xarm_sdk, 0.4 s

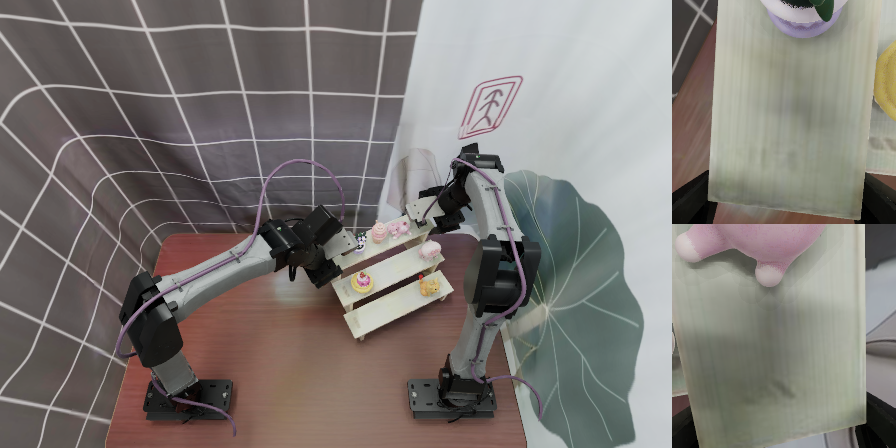R 399 -278 185, 10 34 -94, 91 34 22, 66. L 274 -17 192, 29 -29 -91, -86 -50 -12, 67. Camera -122 -48 994, 53 1 -85, 0 -100 -1
right.set_servo_cartesian([399.0, -278.5, 184.7, 166.5, -15.8, 114.2])
right.set_gripper_position(630)
left.set_servo_cartesian([274.0, -17.3, 191.7, -172.7, -23.2, -63.0])
left.set_gripper_position(634)

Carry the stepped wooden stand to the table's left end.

right.set_servo_cartesian([387.3, -250.0, 221.6, 167.0, -15.8, 111.4])
right.set_gripper_position(248)
left.set_servo_cartesian([273.2, 16.6, 227.1, -173.1, -23.6, -65.5])
left.set_gripper_position(241)
